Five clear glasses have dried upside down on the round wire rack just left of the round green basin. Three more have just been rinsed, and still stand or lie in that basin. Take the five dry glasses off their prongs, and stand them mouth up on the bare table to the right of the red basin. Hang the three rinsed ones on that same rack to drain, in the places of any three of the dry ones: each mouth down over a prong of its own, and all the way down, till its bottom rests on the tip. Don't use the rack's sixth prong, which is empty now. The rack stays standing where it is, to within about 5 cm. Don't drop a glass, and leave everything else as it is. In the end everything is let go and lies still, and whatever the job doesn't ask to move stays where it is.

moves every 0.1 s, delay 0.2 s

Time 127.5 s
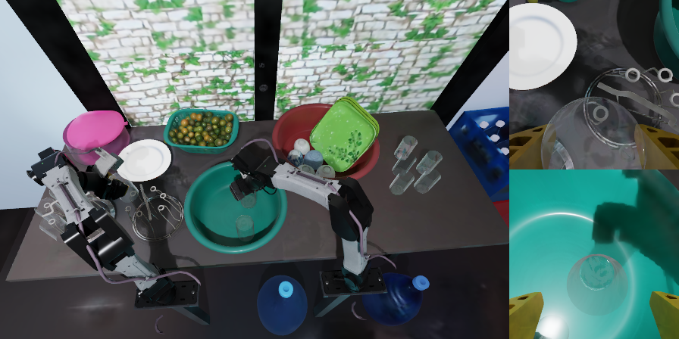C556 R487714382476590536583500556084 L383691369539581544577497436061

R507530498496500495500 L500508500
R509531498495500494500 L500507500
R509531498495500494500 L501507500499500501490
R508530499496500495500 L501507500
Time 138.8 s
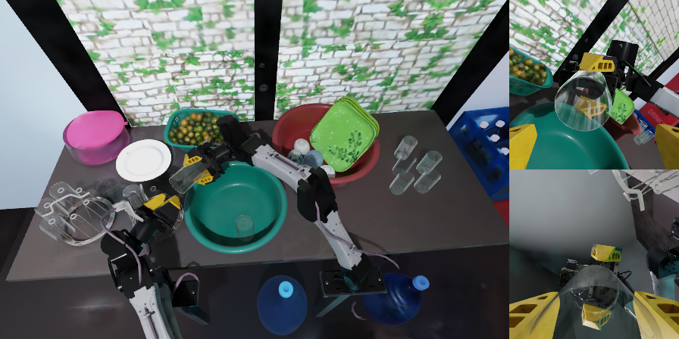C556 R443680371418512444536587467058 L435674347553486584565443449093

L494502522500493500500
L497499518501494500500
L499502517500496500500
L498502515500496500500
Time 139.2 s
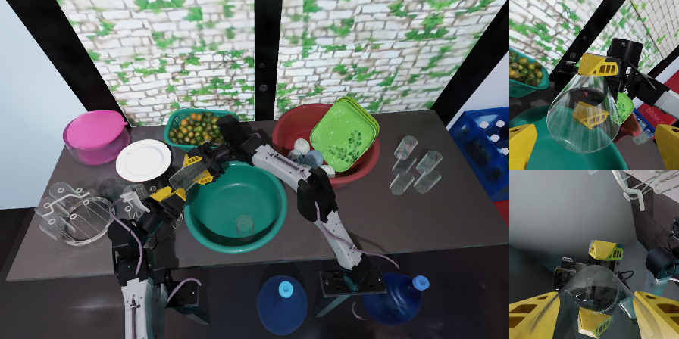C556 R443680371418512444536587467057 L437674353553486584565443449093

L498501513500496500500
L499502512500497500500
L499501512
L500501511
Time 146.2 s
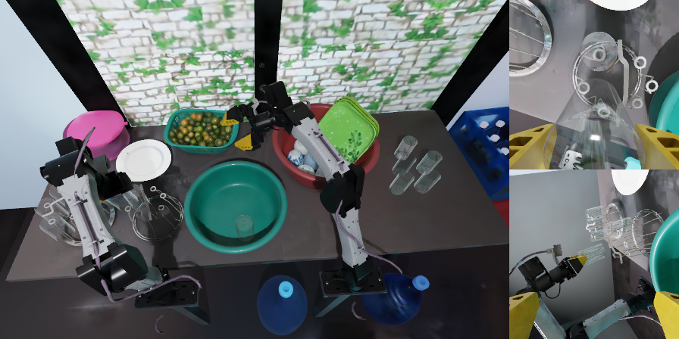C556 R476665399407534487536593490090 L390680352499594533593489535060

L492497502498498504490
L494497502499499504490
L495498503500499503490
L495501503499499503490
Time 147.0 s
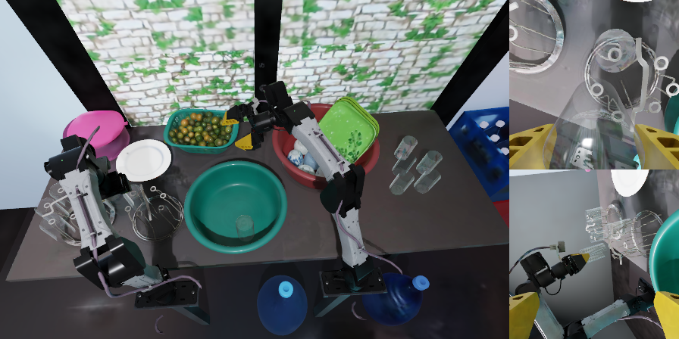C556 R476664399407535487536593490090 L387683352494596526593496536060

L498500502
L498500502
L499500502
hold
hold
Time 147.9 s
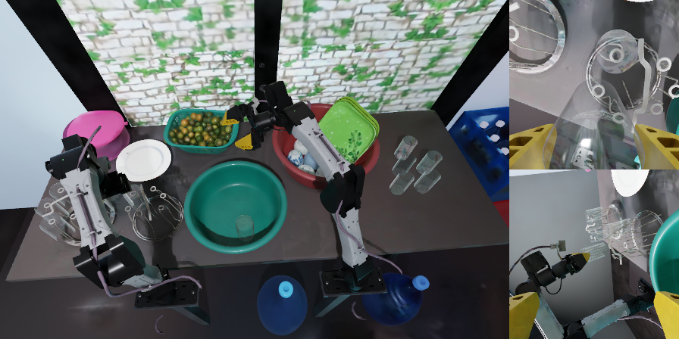C556 R476664399407535487536593490090 L387683353493596525593497537060

L498507501499498499490
L498510500498498498490
L498511500497498498490
L498510500497498499490
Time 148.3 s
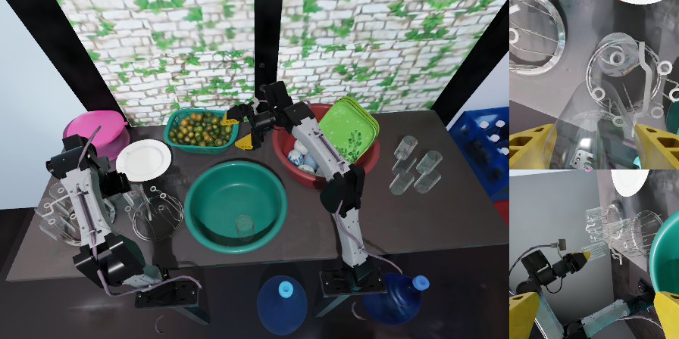C556 R476664399407535487536593490090 L386684354493596525593497537060

L499506499
L499503497
L500502498
L500502498
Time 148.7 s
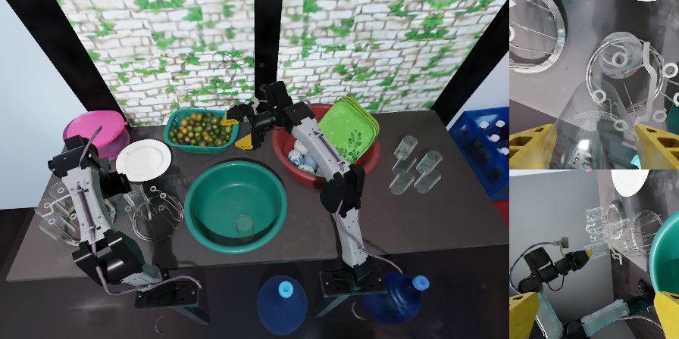C556 R476664399407535487536593490090 L386686354493597523592497539060

L500502498
L500502498
hold
hold
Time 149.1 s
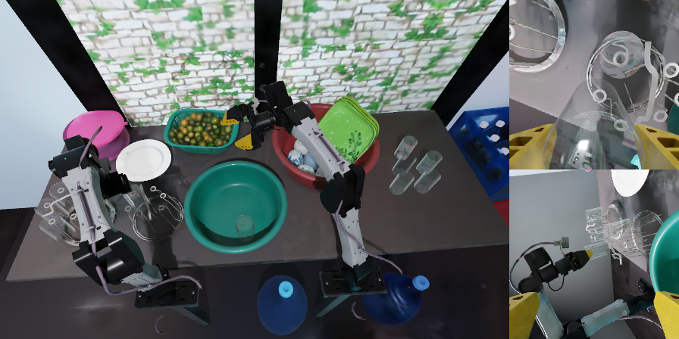C556 R476664399407535487536593490090 L386687354493597523592497539060

hold
hold
L500502498501500500490
L500504497502500500490
L500505496503500500490
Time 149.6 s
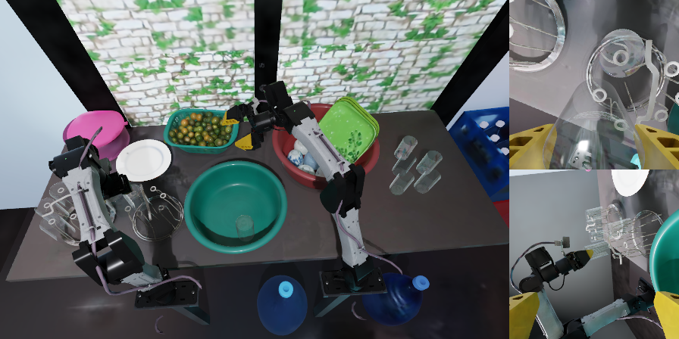C556 R476664399407534487536593490090 L386687354494597522592497539060

L500501495504500501490
L500499495504500501490
L501500497503500501490
L500502498
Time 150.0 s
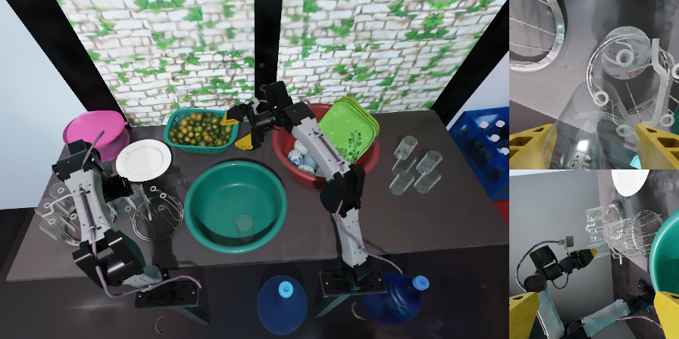C556 R476664399407534487536593490090 L385691353493597522592497540060

L500503498
L500502498
L500501498
L500501498
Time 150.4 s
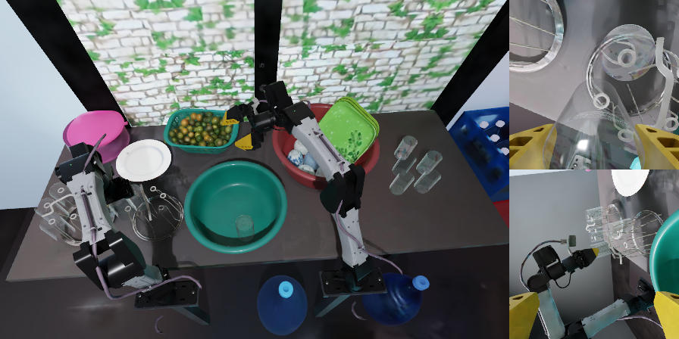C556 R476664399407534487536593490090 L385694353493597522592497540060

L500502498
L500502498
L500501498
L500501498
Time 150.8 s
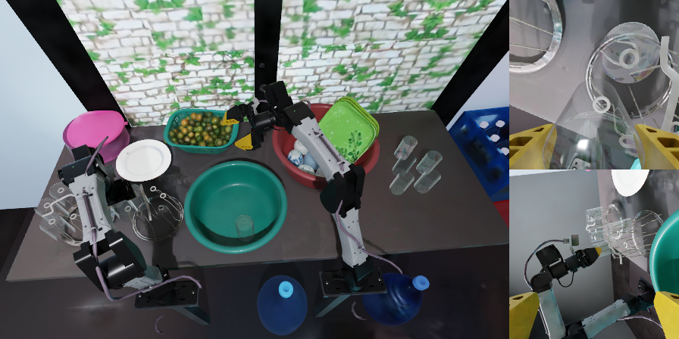C556 R476664399407534487536593490090 L385696353493597522592497540060

L500502499
L499502499
L499502498502501500490
L500501498
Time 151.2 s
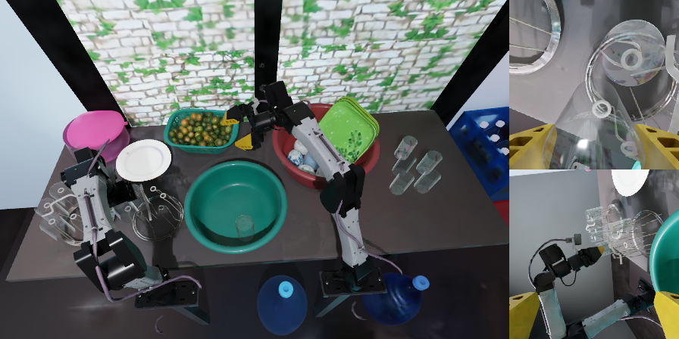C556 R476664399407534487536593490090 L385699353493597523592497540060

L500502499
L500502499
L500503499
L500502499
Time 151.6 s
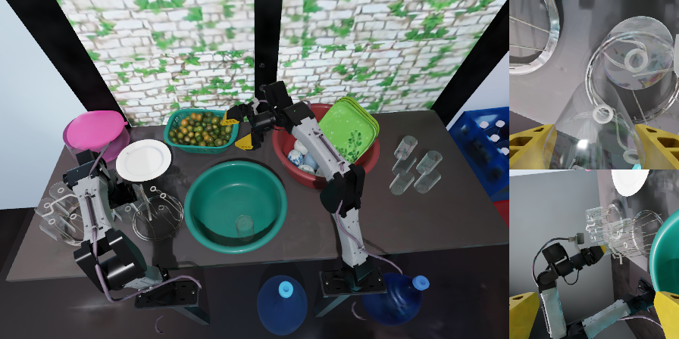C556 R476664399407534487536593490090 L385702353493597522591497541060

L499501499
L499501499
L499501499
L500502498502501500490
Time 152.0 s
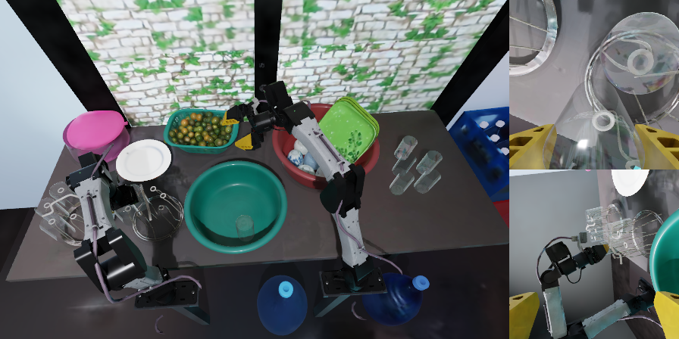C556 R476664399407534487536593490090 L385705354493597522591497541060

L500502498
L499501499
L499501500
L499502500
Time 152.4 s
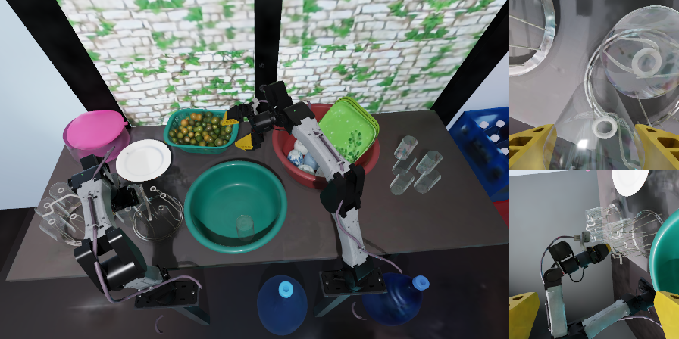C556 R476664399407534487536593490090 L384707353494597521591497541060

L500503499
L500503499501501500490
L500503500
L500502501
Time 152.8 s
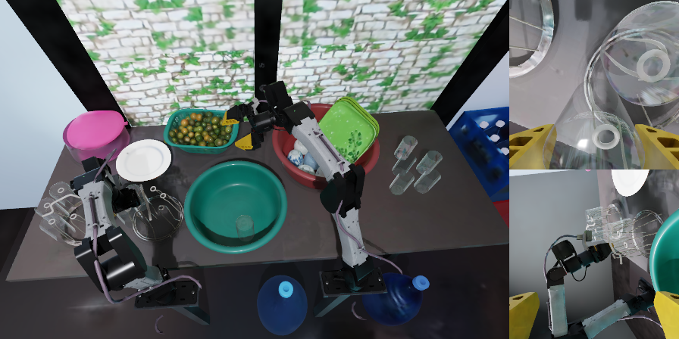C556 R476664399407534487536593490090 L384710353494597521591497541060

L500503500
L500504500
L500505500
L500506500501501499490
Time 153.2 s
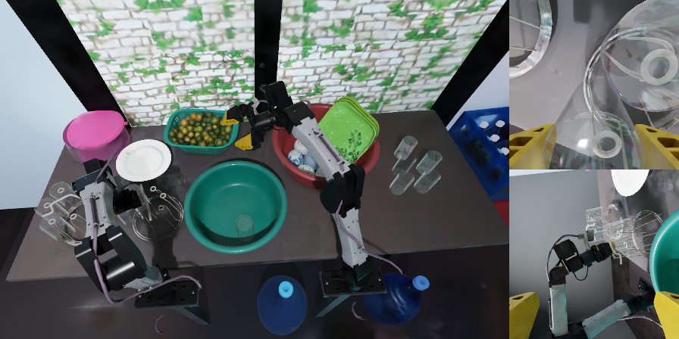C556 R476664399407534487536593490090 L384712354493597522591497541060

L501506500
L500504500
L501507498
L500500500500500500490
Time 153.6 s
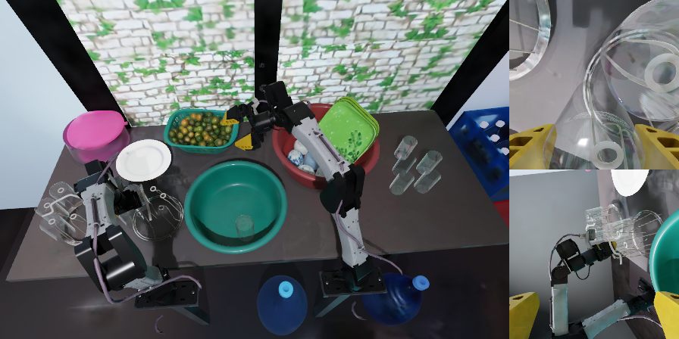C556 R476665399407534487536593490090 L384713354493597523591497541060

L500500500
hold
hold
L501500500500500499514
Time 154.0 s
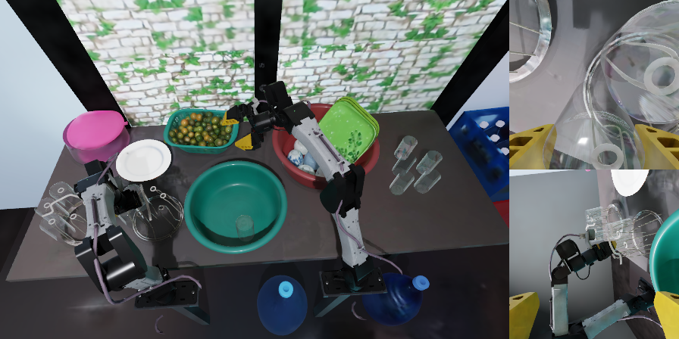C556 R476665399407534487536593490090 L383713355492597524591497541060

L501500500500500499514
L500497501501501500512
L500493502
L501484501
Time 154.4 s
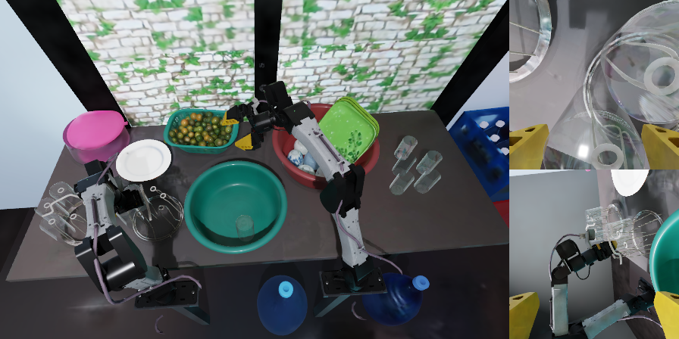C556 R476665399407534487536593490090 L383713355492597524591497541072

L502475500
L505458497504500499500
L509446493506499497500
L524446491507499495500
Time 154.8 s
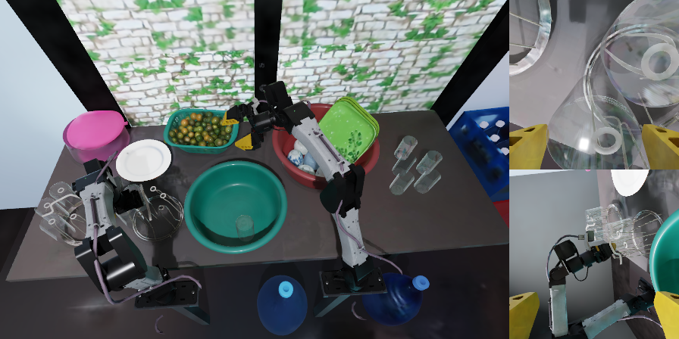C556 R476665399407534487536593490090 L385710352494598520591497541073

L537449493510498494500
L545463497508497493500
L547474501506496493500
L543482503504495493500
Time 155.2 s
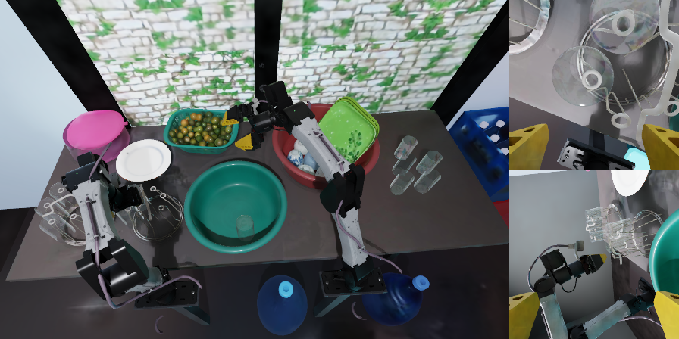C556 R476665399407534487536593490090 L393697347499598520591492541073

L542489502502494494500
L543491501501494495500
L541493499501493495500
L540497499499493496500
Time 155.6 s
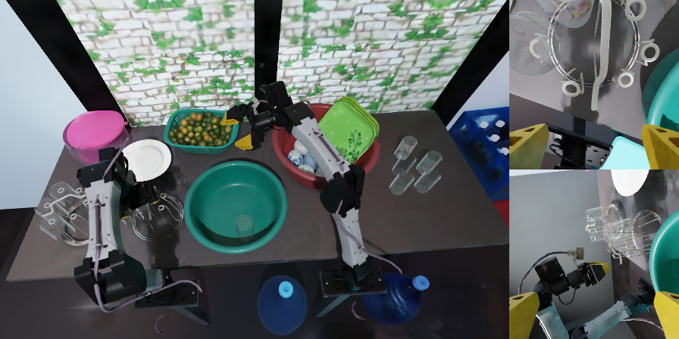C556 R476665399407534487536593490090 L407694348505598519590487541073

L541501498497493497500
L540504498495493498500
L540505499496492498500
L540506500496492499500
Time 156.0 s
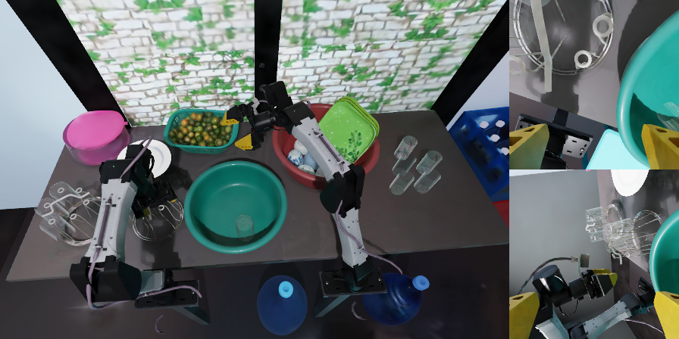C556 R476665399407534487536593490090 L422694348509598517590484542073

L538504500497492499500
L538504501498492500514
L539504503499492500514
L539502504500493500507
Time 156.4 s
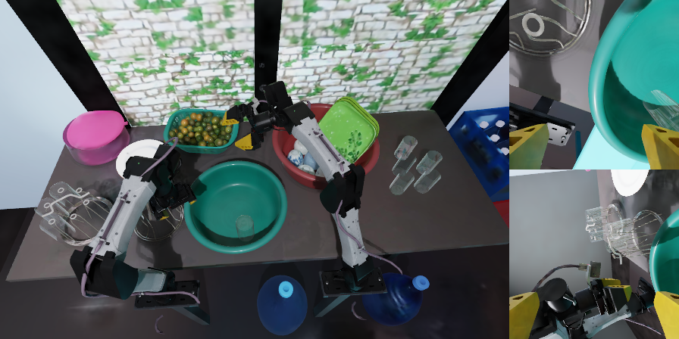C556 R476665399407534487536593490090 L436696347511599512589485544076

L539502504500493499500
L541501505500493499500
L541502504500493499500
L542503503500493498500
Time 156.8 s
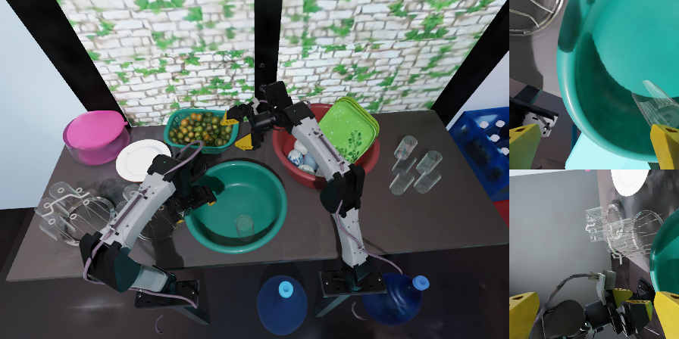C556 R476665399407534487536593490090 L450699346510599508588488546086

L543504502500493498500
L543504502499494497500
L543505501498494497500
L542505501498494496500
